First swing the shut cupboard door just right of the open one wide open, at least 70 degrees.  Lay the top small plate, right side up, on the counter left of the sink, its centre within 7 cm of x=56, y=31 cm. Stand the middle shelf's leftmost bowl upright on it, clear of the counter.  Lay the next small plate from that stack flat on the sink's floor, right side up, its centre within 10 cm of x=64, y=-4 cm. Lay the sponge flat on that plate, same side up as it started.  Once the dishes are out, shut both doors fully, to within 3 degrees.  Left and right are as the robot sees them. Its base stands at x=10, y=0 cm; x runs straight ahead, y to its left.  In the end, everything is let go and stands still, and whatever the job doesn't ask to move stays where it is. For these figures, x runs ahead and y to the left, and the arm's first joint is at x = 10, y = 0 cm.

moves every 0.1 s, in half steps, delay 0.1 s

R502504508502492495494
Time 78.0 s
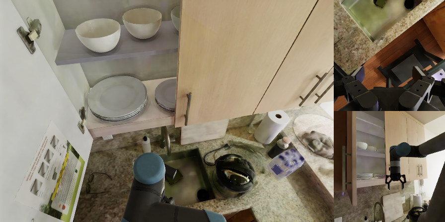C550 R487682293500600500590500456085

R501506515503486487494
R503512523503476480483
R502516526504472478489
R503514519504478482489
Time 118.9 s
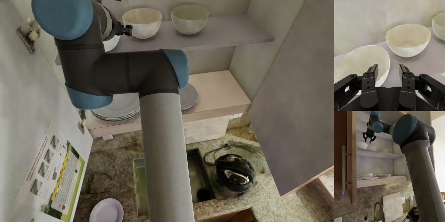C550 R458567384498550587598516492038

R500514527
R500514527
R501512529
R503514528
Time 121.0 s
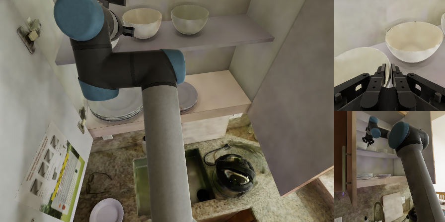C550 R458572395498550587598516493010

R504464482
R506458472
R508452467
R508450462
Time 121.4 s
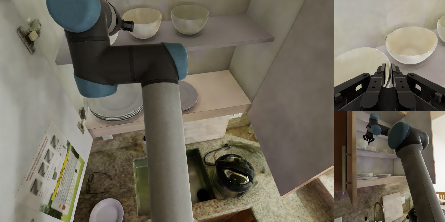C550 R459566390498550587598516493010

R505464475
R503482487
R501496497
hold
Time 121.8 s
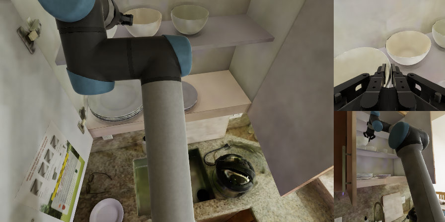C550 R459561388498550587598516493010

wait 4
R501498497
R503498489503500501491
R508498476
R512502462504498503491
R516504449
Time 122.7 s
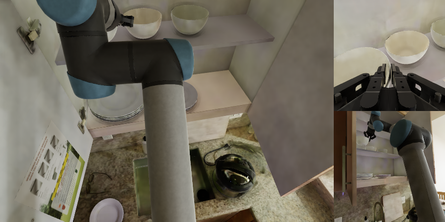C550 R460561385498549587598517493009

R519510436505498502491
R521514426506498504491
R520524416508496503491
R519534407508496503491
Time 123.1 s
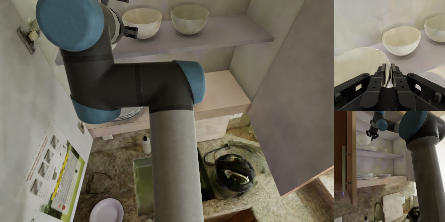C550 R464563373496546589598519495009

R519546398508496503491
R517556394508496503491
R516568391508496503491
R511580391508496503491
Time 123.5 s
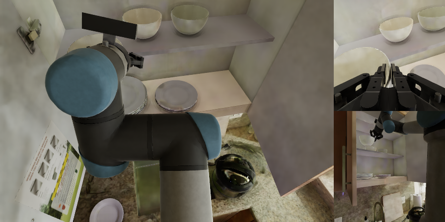C550 R467572354493541591598520499009

R509588392508496503491
R506592398507496501491
R504596403507496501491
R502596411507496501491
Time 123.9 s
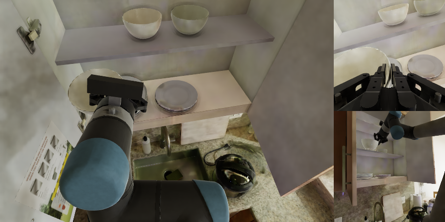C550 R469587335490537592598521502009

R502592420507496501491
R499582433504496500491
R499570446
R498554461503498501491
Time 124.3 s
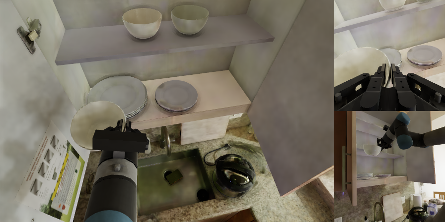C550 R469603320487533594597522506009

R500534478
R498516492
R500506500
R499504503
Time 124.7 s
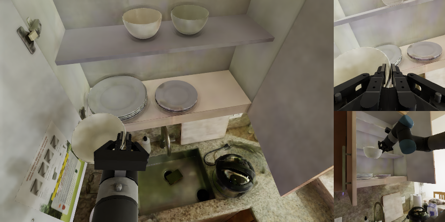C550 R469608316487532594597522506010

R501504502
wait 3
R498512510
R492536533496496497491
R486576565495490494491
R480620591490484489491
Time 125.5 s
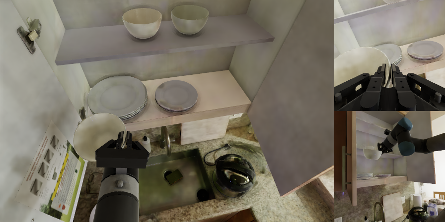C550 R468612320486533593597521508010

R473662604489480488491
R465696603486476487491
R461722590486474485491
R456738568486472485491
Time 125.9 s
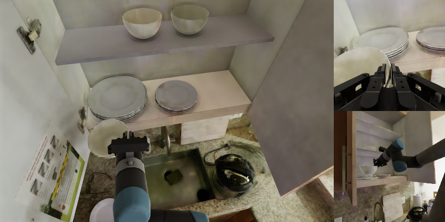C550 R463642338477541588597514519010

R453744540486470487491
R451740510487470489491
R452724482487470489491
R456700462490472489491
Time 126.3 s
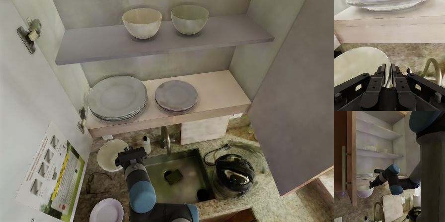C550 R455685344465550579593509535010

R461668450492474493491
R465634446493478495491
R475596452494484496491
R484558468496490497491
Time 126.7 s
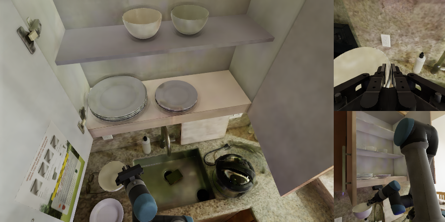C550 R448715336456556571587506549010

R493524486
R495506496
hold
hold
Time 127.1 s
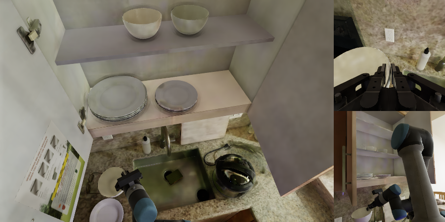C550 R447720333455557569586506551010

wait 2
R496504502
R491514509
R483530520501496502491
R474548529502494504491
R465566536500492504491
R456584536500492504491
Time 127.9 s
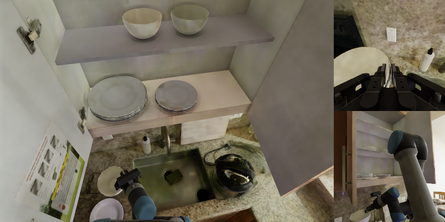C550 R444726337452556568584507553010

R448604534500492504491
R443622525501490506491
R439638513499490507491
R440650497499490507491
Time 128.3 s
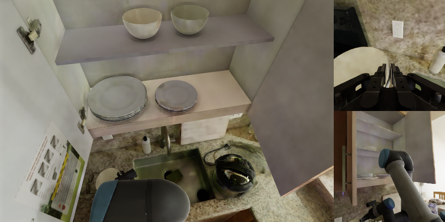C550 R434745342447554565581510558010

R440658479499490507491
R441660460501488506491
R447658444501488506491
R454650433501490506491
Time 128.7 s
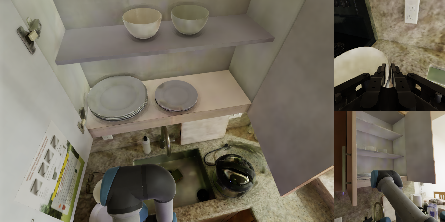C550 R424774338440552561576513563010

R462638427498492505491
R470620425498492505491
R478598431497494504491
R485572445499496503491
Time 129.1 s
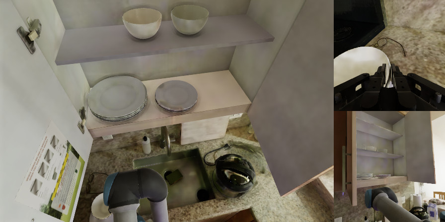C550 R417798325435550558572516567009

R491544464
R496520484
R498504496
hold
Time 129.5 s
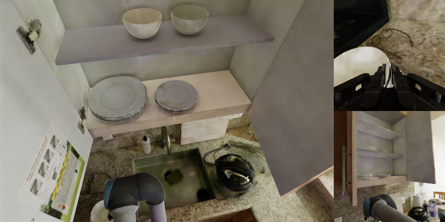C550 R416805319434550557571516568009

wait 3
R501510502
R501518502
R500524500
R500524500
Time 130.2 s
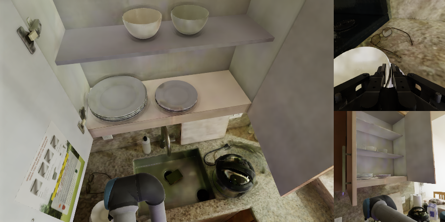C550 R415807319434550557571516568009

R500524500
R502524499
R502518499
R502514499
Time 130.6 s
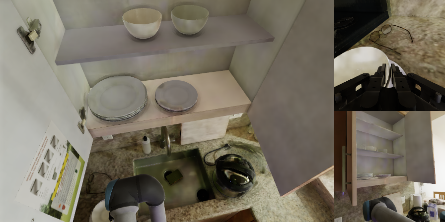C550 R415811319434550557571516568009

R500508500500498500525
R502506499500498500525
R502502499500500500525
R502502499500500500515
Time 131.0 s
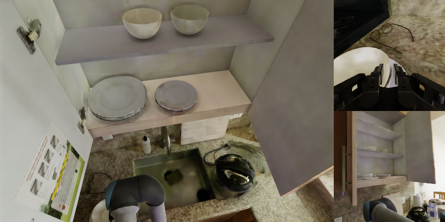C550 R415812319434549556571516569026

hold
R502504499
hold
hold
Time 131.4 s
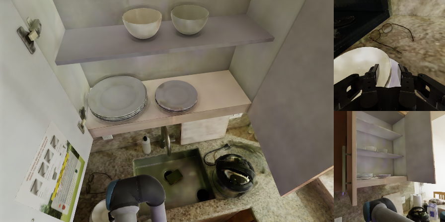C550 R415812319434549556570516569034

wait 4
R510490493
R519480484
R533464472
R538454469
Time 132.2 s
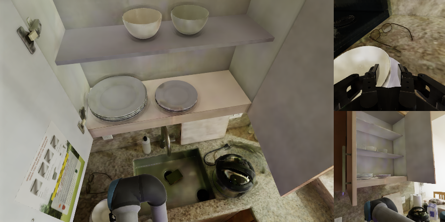C550 R418811317434550556571517569034

R543446466
R543444466
R527462477
R510480493
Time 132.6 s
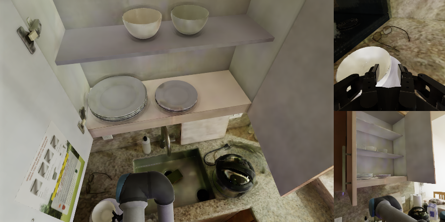C550 R425802311434550556571517569034

R497494504
R499494503
R498496501
R498496501
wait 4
R514476509501500497496
R526454520504498494500
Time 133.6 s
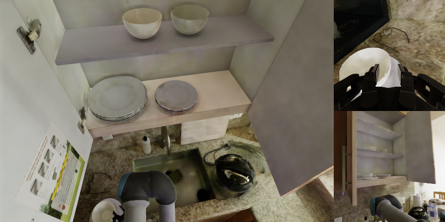C550 R426800310434549556571516569034

R547422534506498490500
R558408542509496486500
R568394544508496485500
R568394544509494482500
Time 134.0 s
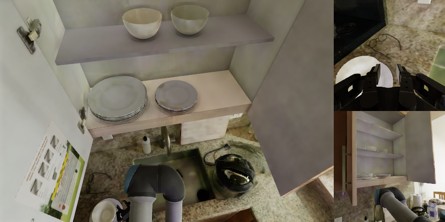C550 R434787316436552557570509571030

R568394539509494482500
R569396539511494481500
R570396536511494481493
R570394536511494481493
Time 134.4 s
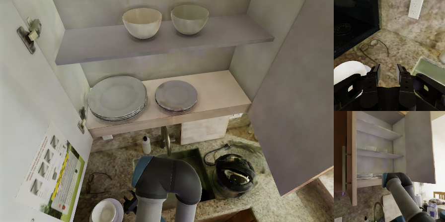C550 R446767323440555558568497574030

R569394534511494481494
R571394533511494481500
R571394533511494478500
R571394533513492477500
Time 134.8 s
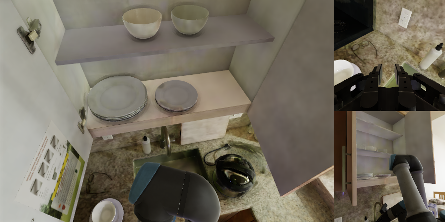C550 R459748330444558559563484576024

R571394533514492475500
R571396533514492475500
R572394535514492475500
R572394535514492475500
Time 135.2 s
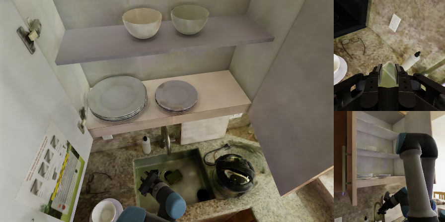C550 R471729336451561561556468577024

R571394538515492472500
R570394540514492470500
R569396543514490470500
R570394545516490469500
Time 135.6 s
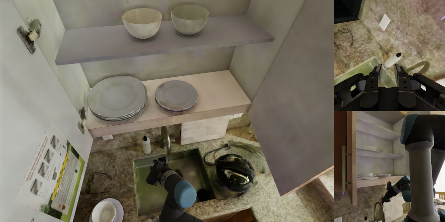C550 R484709342458564564544452576024

R569396547516490469500
R569396550518490468500
R567398556516488469500
R564398559518488468500
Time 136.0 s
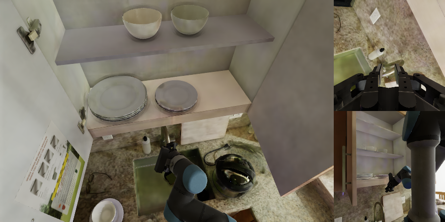C550 R496690351466564568528438573024

R562400563517488467500
R561402565517490467500
R558404569517490467500
R558406574517488467500
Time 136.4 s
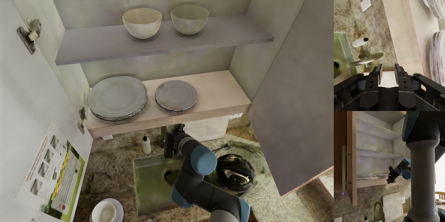C550 R506671362473563573509426567024

R556408577517488467500
R553410581517488467500
R534446552511494481500
R514480522504496491500
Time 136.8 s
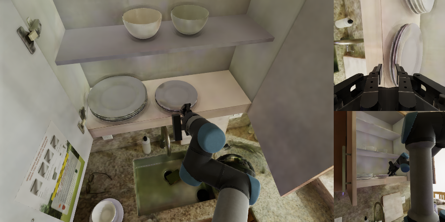C550 R516654376480559578488419558024

R501506502
R503504501
R503504501
hold
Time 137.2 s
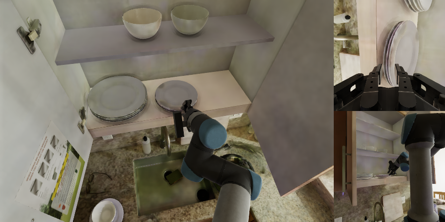C550 R516653377481559579486419557024

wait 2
R498508510
R496516518
R495520525
R495520525
R496518518
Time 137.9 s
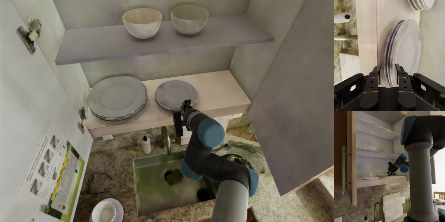C550 R516656380481559578486419557024

R496518509
R496512502
R498508501
R500506496
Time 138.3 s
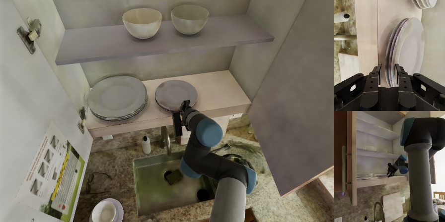C550 R516658382481559579486419557024

R500506491
R502506486
R502502486
R503498489506500504500
